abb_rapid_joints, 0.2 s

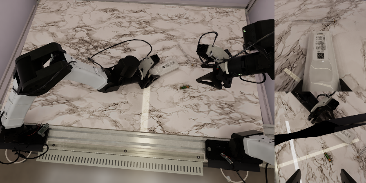R joints 15 65 56 -56 -34 -49, 218 -247 188, 20 63 -75, 95 -31 -1, 59. L joints -59 134 73 34 0 -2, 311 -100 13, 48 -76 -45, -84 -54 2, 51. Camera -104 -57 716, 41 4 -91, 8 -100 0
T_ROB_R: MoveAbsJ [15.1,65.1,56.3,-56.2,-34.1,-49.2], vmax, fine, tool0;
T_ROB_R: g_MoveTo 59.0;
T_ROB_L: MoveAbsJ [-59.3,134.1,72.6,34.1,-0.2,-1.6], vmax, fine, tool0;
T_ROB_L: g_MoveTo 51.0;

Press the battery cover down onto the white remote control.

T_ROB_R: MoveAbsJ [9.2,59.4,54.1,-59.5,-27.8,-41.2], vmax, fine, tool0;
T_ROB_R: g_MoveTo 59.8;
T_ROB_L: MoveAbsJ [-58.6,137.5,75.6,39.3,-0.3,-1.0], vmax, fine, tool0;
T_ROB_L: g_MoveTo 10.2;
